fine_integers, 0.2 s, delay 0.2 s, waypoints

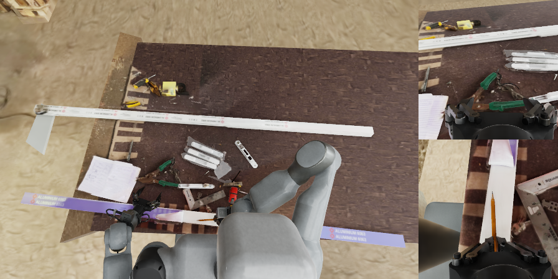R 176 19 49, -3 34 -94, 100 8 0, 7. L 294 323 142, 77 -23 -59, -28 -96 1, 89. Camera 59 59 1277, 41 0 -91, 2 -100 1
17610,1881,4870,-19472,-21035,-3421,708,29450,32349,14162,26585,-3689,13473,8940

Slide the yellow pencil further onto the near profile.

17971,1861,4472,-19455,-21066,-3419,220,29450,32350,14162,26585,-3689,13473,8940
